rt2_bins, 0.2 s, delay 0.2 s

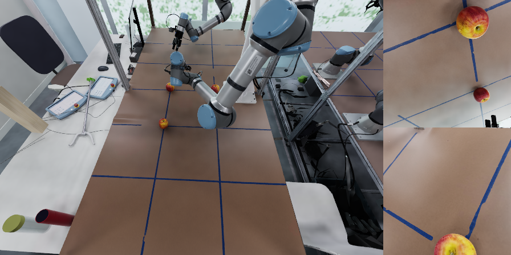R 590 -445 130, 32 49 -81, 47 -83 -31, 88. L 480 12 258, -1 -73 -68, 92 -27 27, 87. Camera 370 1104 1006, 2 -57 -82, -100 -3 0

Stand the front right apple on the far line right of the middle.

0 128 128 128 128 128 128 0 128 128 128 128 128 128 0
